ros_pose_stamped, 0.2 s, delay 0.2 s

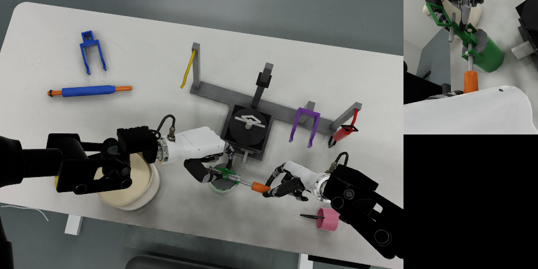R 309 -147 71, -27 84 -47, 74 -14 -66, 18, tips -42 133 182, -43 173 195, -48 131 147, -67 136 137, -87 143 130. L 327 -51 103, -45 -65 -62, 81 -59 4, 14, tips 18 116 195, 17 167 199, 28 130 154, 49 134 149, 71 139 144. Camera 182 -23 967, 25 4 -97, 16 -99 0
right_pose: {position: {x: 0.3087, y: -0.1470, z: 0.0710}, orientation: {x: -0.746, y: -0.426, z: -0.108, w: 0.501}}
right_gripper: {position: 0.0184}
right_thumb: {thumb_x: -0.0417, thumb_y: 0.1327, thumb_z: 0.1824}
right_index: {index_x: -0.0426, index_y: 0.1729, index_z: 0.1951}
right_middle: {middle_x: -0.0476, middle_y: 0.1312, middle_z: 0.1472}
right_ring: {ring_x: -0.0673, ring_y: 0.1356, ring_z: 0.1370}
right_little: {little_x: -0.0873, little_y: 0.1431, little_z: 0.1295}
left_pose: {position: {x: 0.3267, y: -0.0507, z: 0.1028}, orientation: {x: 0.806, y: 0.399, z: -0.382, w: 0.211}}
left_gripper: {position: 0.0142}
left_thumb: {thumb_x: 0.0176, thumb_y: 0.1155, thumb_z: 0.1952}
left_index: {index_x: 0.0166, index_y: 0.1670, index_z: 0.1987}
left_middle: {middle_x: 0.0277, middle_y: 0.1297, middle_z: 0.1540}
left_ring: {ring_x: 0.0491, ring_y: 0.1335, ring_z: 0.1485}
left_little: {little_x: 0.0707, little_y: 0.1388, little_z: 0.1444}

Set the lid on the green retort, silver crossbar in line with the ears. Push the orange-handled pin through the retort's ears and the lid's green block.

right_pose: {position: {x: 0.3109, y: -0.1377, z: 0.0715}, orientation: {x: -0.746, y: -0.427, z: -0.103, w: 0.500}}
right_gripper: {position: 0.0000}
right_thumb: {thumb_x: -0.0417, thumb_y: 0.1326, thumb_z: 0.1825}
left_gripper: {position: 0.0000}
left_thumb: {thumb_x: 0.0176, thumb_y: 0.1154, thumb_z: 0.1952}
left_index: {index_x: 0.0166, index_y: 0.1668, index_z: 0.1987}
